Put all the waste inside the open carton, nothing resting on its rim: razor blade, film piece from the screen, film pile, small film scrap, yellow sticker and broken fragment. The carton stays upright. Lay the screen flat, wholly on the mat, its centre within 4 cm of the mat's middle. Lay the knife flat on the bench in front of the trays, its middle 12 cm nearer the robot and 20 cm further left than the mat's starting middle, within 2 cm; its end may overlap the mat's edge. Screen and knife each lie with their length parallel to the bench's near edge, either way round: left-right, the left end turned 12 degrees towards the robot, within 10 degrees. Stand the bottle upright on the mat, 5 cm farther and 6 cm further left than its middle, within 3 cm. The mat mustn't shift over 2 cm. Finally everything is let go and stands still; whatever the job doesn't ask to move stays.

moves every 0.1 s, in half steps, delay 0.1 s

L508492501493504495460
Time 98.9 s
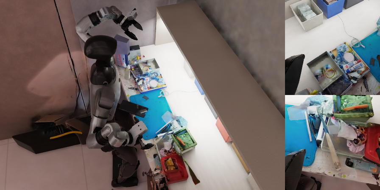C552 R508764395572558538547500412081e447762388 L497725528577557471467497406082e425710522

L516484500485506487460
L526474502476510480464
L530466503470512475483
L534462501467514471494e530536541
L534460501467514469500e532540541
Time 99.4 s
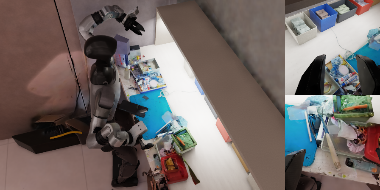C552 R508764395572558538547500412081e447762388 L502721528580543459460489409033e428712526

L534462499467516473500
L534466499468516475500
L535458493467518471500
L535454489469520469500e543530526
L539452484471522469500e548528524
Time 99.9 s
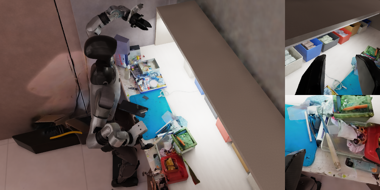C552 R508764395572558538547500412081e447762388 L510713527580514442445479419033e436719533

L539454482473522468500
L540456474475522472500
L540446460477526468500
L532456459484522477500
L531484467489514493500
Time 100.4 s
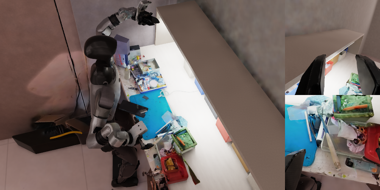C552 R508764395572558538547500412081e447762388 L518698519565479427424486436033e449724537

L527504467496510504500
L524502454501512506500
L518514436508512517500
L508514417512514521500
L506522437512510521500
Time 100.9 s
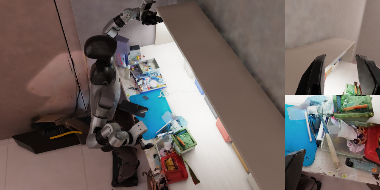C552 R508764395572558538547500412081e447762388 L521694512561477424421487441033e456726538

L500536438518514524500
L494544434525514528500
L484526435522516520500
L484540441524518522500
L487552443526520524500
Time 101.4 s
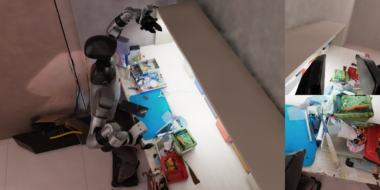C552 R508764395572558538547500412081e447762388 L519698498553496415416485448033e461725537

L480560436534524521500
L478564436536526519500
L483576443540526518500
L481570446539526512500
L481566452539526506500
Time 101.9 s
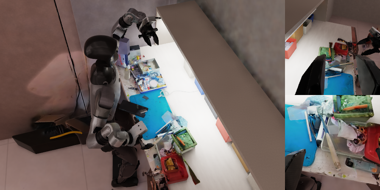C552 R508764395572558538547500412081e447762388 L514707484534519408408486463033e468724536

L480562454540528502500e551502485
L482562456540528500500e549500483
L484560457540528496500
L486560461538526494500
L486560461537528492500
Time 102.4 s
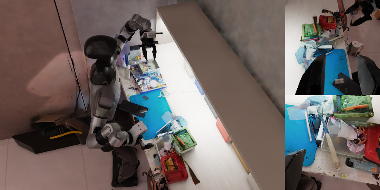C552 R508764395572558538547500412081e447762388 L509722472510546412401493485033e480724532

L485560465535530493500
L485558469535530491500
L485556473535532487500
L485556473533532487500
L486556475533534485500
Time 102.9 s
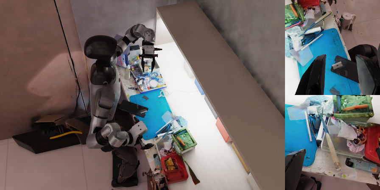C552 R508764395572558538547500412081e447762388 L506735465492566425400498509033e487724527

L486556477531534485500
L488554479531534483500
L490554481530534481500
L492554483528534481500
L493556485528536479500
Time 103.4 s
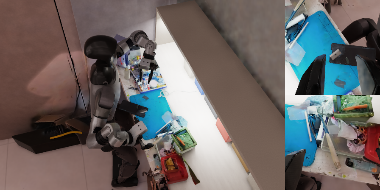C552 R508764395572558538547500412081e447762388 L502746460481580443405501532033e493724521

L495556486526536479500
L497554488526536477500
L499554490526536477500
L499556492526538477500
L501558494524538478500
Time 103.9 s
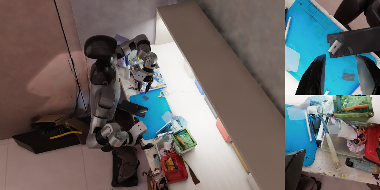C552 R508764395572558538547500412081e447762388 L500759457477591465418502557033e498725514

L504556496524538476500
L506556497524538474500
L508558499522538474500
L510558501520538474500
L512550503518534476500
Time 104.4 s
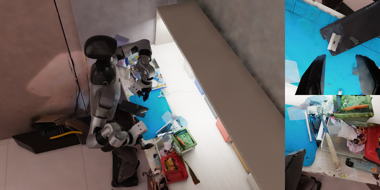C552 R508764395572558538547500412081e447762388 L499773456483598487437500578033e502727506

L512538503512526481500
L512528503510520483500
L512524503507518485500
L510520503507516485500
L512514503505514487500e501490490
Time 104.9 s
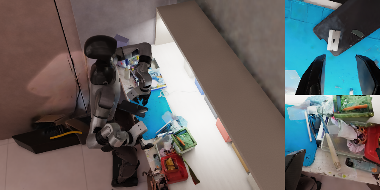C552 R508764395572558538547500412081e447762388 L500782456491600498452497588033e504728502

L510512501505512489500
L510510501503512490500
L510508499503510490500
L510506501503508490500
L508506499503508492500
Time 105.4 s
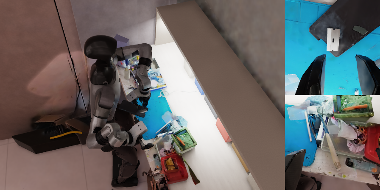C552 R508764395572558538547500412081e447762388 L501787457495600502459496591033e504728500

L510500499501506492500
L508496499499504494500
L508494499499502494500
L506494499499502494500
L506494499499502494500
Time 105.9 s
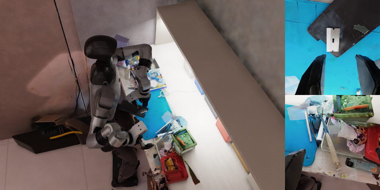C552 R508764395572558538547500412081e447762388 L501788457496600503461496592033e504729499

L506492497499502494500
L506494497
L504496500
hold
hold
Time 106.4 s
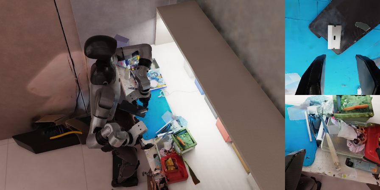C552 R508764395572558538547500412081e447762388 L502787457498600503461497592033e504728499

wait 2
L500504498
L500510496
L500512496
L498516496
L498518496
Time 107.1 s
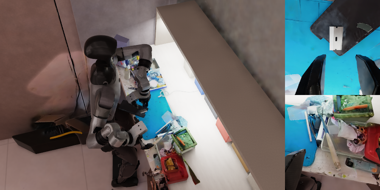C552 R508764395572558538547500412081e447762388 L502788456499600503462497592033e504729498

L498518496
L500518496
L500518496
L498516498
L498516498
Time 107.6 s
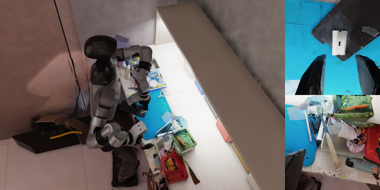C552 R508764395572558538547500412081e447762388 L502791455499600503462497592033e505731497

L498518498
L498516498
L498516500
L498516502
L498520502
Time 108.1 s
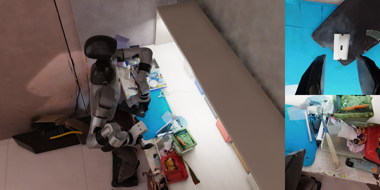C552 R508764395572558538547500412081e447762388 L502794455500600503461497592033e505732496

L498520502
L496520500
L496518500
L496516500
L498516502
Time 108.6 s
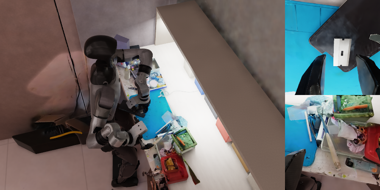C552 R508764395572558538547500412081e447762388 L502797455500600503461497592033e505734495

L496516500
L496516500
L496512500
L500500500500500500500
hold
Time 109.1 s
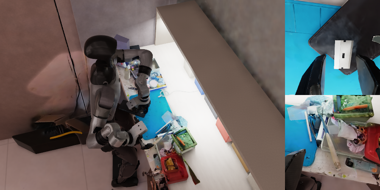C552 R508764395572558538547500412081e447762388 L502798455500600503461497592032e505735495

L498498500
hold
L498502500500500500468
L498506500500500500468
L498506500500500502482
L498506500500500502483
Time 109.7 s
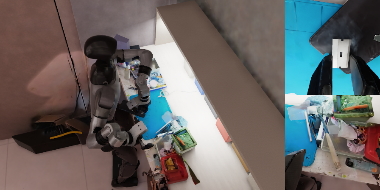C552 R508764395572558538547500412081e447762388 L502798455501600502461498592018e505735495

L496506502500500502483
L496504502500500502483
L496506502
L496506502
L496504502
L496504502
L497476508502496500490
L498448516502492500490
L502434540502478498490
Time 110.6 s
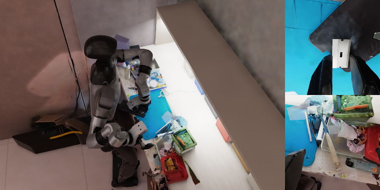C552 R508764395572558538547500412081e447762388 L504795456503600503459498591018e504733498

L501438556500466498490
L503452570502458498490
L503460570502458496490
L505468572504458496490
L505470572504458496490
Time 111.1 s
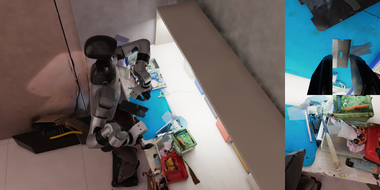C552 R508764395572558538547500412081e447762388 L506785471505600505433500575018e500726510

L505474574506456495490
L507474574506456495490
L507478574506456495490
L507480574506458497490
L507482574506458497490
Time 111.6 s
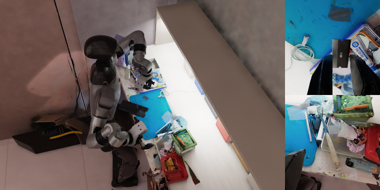C552 R508764395572558538547500412081e447762388 L508780486507599510414501550018e494723520

L507486576506458499490
L507490578506456499490
L509490577506456499490
L511492577508456497490
L513494579508456497490
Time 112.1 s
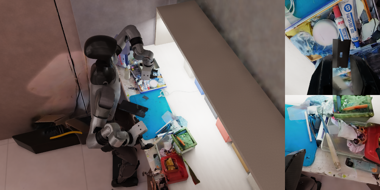C552 R508764395572558538547500412081e447762388 L510777504504599517401501516018e484721529

L513496579508456499490
L514496581508456499490
L514500581510456499490
L513504577508458499490
L509504553506470499490
